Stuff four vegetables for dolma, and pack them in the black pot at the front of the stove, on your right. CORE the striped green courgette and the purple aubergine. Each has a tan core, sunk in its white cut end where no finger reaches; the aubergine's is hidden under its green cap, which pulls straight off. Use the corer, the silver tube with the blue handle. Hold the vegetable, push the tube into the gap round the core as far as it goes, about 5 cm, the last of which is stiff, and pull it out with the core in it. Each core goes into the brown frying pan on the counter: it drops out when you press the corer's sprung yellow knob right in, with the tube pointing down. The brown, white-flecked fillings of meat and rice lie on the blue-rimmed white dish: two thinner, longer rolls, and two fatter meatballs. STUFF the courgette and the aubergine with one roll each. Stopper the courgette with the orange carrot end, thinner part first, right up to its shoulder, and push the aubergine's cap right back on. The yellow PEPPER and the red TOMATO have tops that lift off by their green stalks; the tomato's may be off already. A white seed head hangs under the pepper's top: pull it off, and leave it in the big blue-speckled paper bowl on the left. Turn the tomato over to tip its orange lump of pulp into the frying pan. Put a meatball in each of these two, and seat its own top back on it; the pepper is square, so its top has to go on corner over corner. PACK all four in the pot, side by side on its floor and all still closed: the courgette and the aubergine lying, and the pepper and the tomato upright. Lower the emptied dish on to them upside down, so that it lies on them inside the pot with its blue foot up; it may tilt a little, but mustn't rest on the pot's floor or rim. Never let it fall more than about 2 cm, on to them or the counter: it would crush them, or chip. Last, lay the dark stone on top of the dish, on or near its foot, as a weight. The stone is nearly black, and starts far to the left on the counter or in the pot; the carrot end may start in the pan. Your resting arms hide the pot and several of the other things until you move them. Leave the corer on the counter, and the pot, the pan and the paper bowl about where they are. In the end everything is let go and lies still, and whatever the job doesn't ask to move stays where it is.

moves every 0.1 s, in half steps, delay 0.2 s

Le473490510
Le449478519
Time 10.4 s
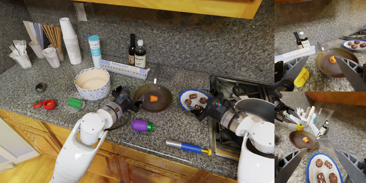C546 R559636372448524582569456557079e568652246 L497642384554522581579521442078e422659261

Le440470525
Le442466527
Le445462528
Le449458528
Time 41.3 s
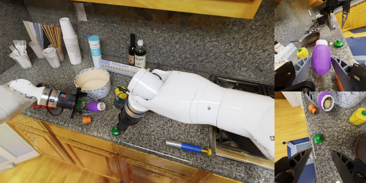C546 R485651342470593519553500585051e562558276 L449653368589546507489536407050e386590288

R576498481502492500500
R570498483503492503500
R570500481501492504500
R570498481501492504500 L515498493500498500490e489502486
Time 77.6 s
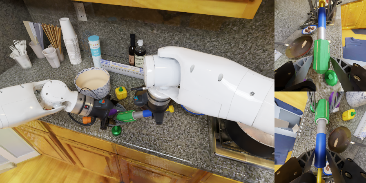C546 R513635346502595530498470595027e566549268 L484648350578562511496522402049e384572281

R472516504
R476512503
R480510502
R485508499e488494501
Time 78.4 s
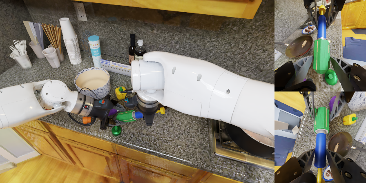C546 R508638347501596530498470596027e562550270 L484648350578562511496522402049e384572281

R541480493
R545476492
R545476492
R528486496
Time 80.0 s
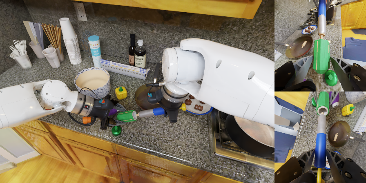C546 R526628344501596529498471596027e572546260 L484648350578562511496522403049e384572281

R506498499
hold
hold
hold
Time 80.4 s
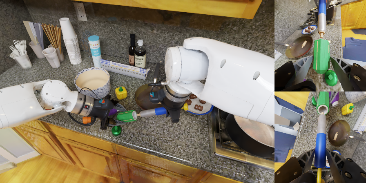C546 R527628344501596529498471596027e573546259 L484648350578562511496522403049e384572281

hold
R501500506503496495490 L502504502499498504490
R500500510507494492490 L505506505500498510490
R498500519513488483490 L514508507500498520490
R499500525517484474490 L521510510502498528490
R497500525516482472490 L527508512502500530490
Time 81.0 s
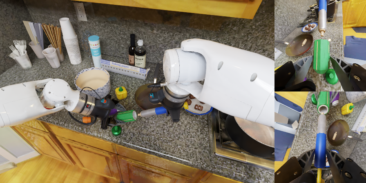C546 R528627345504594533494467594027e572545259 L484650351574567512497521402049e387570282

R498498527518482471490 L527510512501498533490
R498498529518482471490 L524510517501496533490
R498500527518480469490 L524512515502498530490
R498500527518480469490 L517526513503500522490
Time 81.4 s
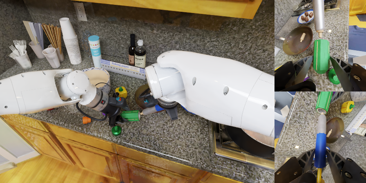C546 R528627352519586548472458586027e565542260 L489653355553584514494521402049e399560289

R498500527518482471490 L513540505501500514490
R498498527518482471490 L506548501497498507490
R498500527518482469490 L505546497
R498500527518482469490 L503536497
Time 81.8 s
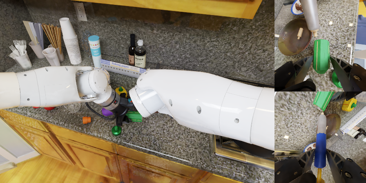C546 R528626358528573562452455575027e558540262 L491660357542589516493521403049e409557294

R498500527516480470490e470502513 L501526496
R498500527518480469490e470502513 L501514496500502500520
R498504527518482471490 L502506498500500500520
R497510523514482472490 L503502497500500500516
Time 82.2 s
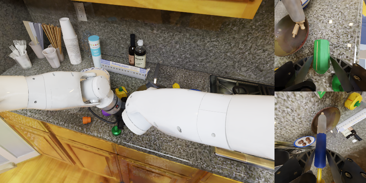C546 R528624365533556576433457561027e551539264 L491665357542589516493521402052e410559296

R497506525516482472490 L503502493
R498504527518482469490 L498486492
R497508525516482470490 L494470493
R498508519511486477490 L492448493
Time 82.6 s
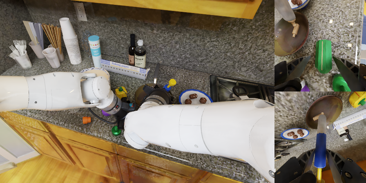C546 R527624371533538587418466546027e544540266 L491664357542589516493521403068e409558296

R499508515508488482490 L490436490
R497506513509490484490 L490430494
R498506509506494489490 L499430496498500498460
R497508505503496493490 L505428497497498497460
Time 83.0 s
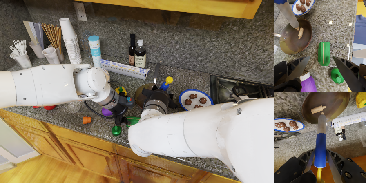C546 R527624374530527592411474536027e538542269 L489653356542589516493521403068e407555292

R499502504 L509424502499498496460
R499502504502498498490 L508450500502498498465
R499500504 L509452502502498498478
L512440497498498498500
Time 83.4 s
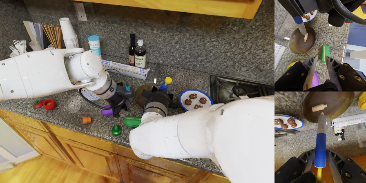C546 R527624375528524593409478534027e536543270 L489640356543589516495520402013e406551288

L515424503499498496500
L511450504
L509452502
L510440498498498498500
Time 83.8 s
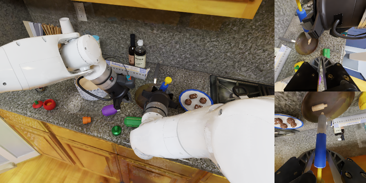C546 R527625375528523593408478533027e536543270 L491628357545588516497520402000e407547285

L515422503499498496500
L511452502
L513452503499496496500
L516442501495494495500
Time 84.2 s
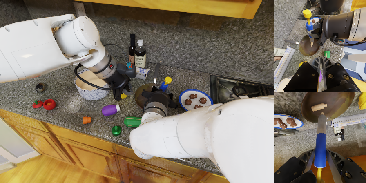C546 R527625375528523593408478533027e536543270 L492617357545588516498519402000e409544283

L522426506499496494500
L537440510496492491500
L552452511493486487500
Re511502504 L558478512491484486500
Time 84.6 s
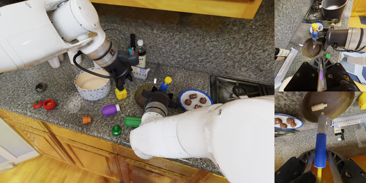C546 R527625376528523593408478533027e536543270 L497603358549586516505516401000e413542283

Re511502504 L558492514491484486500
L554502511491486488500
L549502508494488489500
L529502504494494493500
